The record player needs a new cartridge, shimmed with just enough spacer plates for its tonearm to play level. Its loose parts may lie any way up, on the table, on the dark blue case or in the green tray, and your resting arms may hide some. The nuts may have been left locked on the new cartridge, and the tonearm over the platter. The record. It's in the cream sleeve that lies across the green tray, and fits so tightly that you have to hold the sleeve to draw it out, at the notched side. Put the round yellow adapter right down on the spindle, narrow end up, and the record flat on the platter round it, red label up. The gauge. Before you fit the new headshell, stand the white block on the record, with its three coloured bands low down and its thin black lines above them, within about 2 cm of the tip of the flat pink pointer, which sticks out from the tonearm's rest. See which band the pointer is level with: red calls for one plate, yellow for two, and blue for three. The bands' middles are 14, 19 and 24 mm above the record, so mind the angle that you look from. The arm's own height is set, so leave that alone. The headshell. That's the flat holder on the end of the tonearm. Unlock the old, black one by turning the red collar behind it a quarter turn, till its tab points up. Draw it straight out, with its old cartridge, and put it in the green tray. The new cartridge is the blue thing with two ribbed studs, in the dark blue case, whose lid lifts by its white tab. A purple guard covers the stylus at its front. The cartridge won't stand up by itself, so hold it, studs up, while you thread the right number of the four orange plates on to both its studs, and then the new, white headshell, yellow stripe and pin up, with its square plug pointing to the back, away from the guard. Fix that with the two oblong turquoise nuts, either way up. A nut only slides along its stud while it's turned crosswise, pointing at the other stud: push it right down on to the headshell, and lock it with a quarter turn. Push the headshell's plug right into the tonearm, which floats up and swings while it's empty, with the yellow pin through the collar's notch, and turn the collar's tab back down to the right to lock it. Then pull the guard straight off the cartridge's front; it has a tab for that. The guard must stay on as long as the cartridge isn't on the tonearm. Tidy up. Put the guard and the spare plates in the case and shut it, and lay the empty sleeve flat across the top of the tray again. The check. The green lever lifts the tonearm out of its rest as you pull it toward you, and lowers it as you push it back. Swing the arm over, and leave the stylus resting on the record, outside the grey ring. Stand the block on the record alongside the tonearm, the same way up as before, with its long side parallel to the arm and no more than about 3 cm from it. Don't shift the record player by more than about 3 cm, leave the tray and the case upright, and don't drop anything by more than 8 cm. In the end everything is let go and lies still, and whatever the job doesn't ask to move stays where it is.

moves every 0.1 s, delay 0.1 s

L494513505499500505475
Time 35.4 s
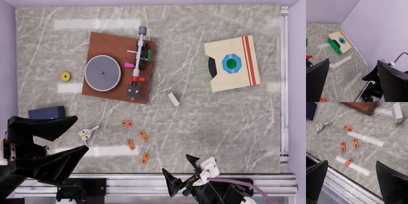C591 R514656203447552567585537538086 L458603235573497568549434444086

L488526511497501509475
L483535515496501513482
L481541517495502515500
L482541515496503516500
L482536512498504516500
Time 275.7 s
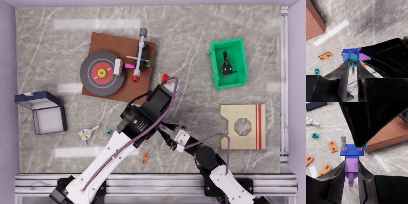C591 R499688229414512550550502586020 L498680236524597508585483450013

R500502499 L498489499
L497488499
L497489499
L496494499
L496501498497500502490
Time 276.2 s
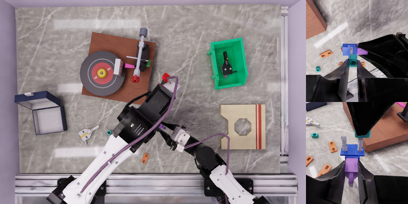C591 R499688229414512550551502586020 L499674236526596510585483450013

L496507498496500503490
L496508498496500503490
L497508499497500503490
L497508499497500503490
L498507500498500502490
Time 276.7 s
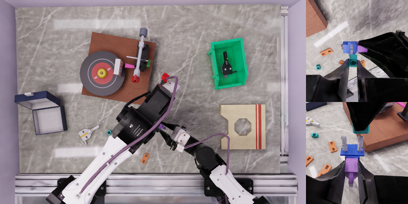C591 R499688229414512550551502586020 L498674236525596509585483450013

L499504500
hold
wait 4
L486497495501500501490
L472495489502499503490
L462494485503499504490
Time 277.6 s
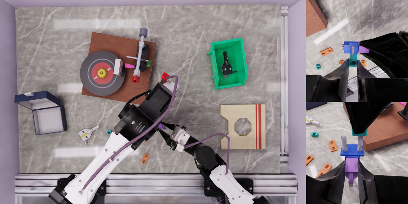C591 R500689229414513550551502586020 L497677235523597507586484451013

L458495482505498503490
L460497483508499502490
L463505483508499502490
L465513484507500502490
L466518485507500502490
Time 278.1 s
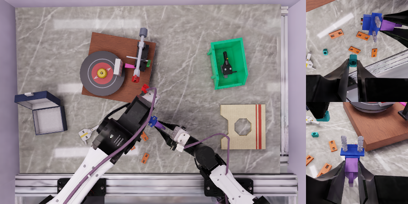C591 R500689229414513550551502586020 L481677226516598508588489453013

L468519485507500502490
L468519484507500502490
L469518483507500502490
L470519483507499502490
L470522482506499502490
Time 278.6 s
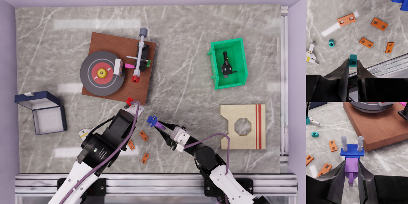C591 R500689229414513550550502586020 L468685218512599511588494454013

L471525482506499502490
L472526482506500502490
L476531485505500502490
L481532489505500502490
L486533493505500501490
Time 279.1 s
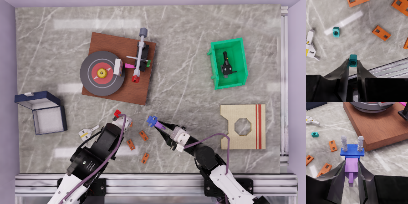C591 R500689229414513550550502586020 L457694209509599513589498455013

L489528496505500501490
L493524500505500500490
L497519503505500499490
L498518504504500499490
L498517502503501500490
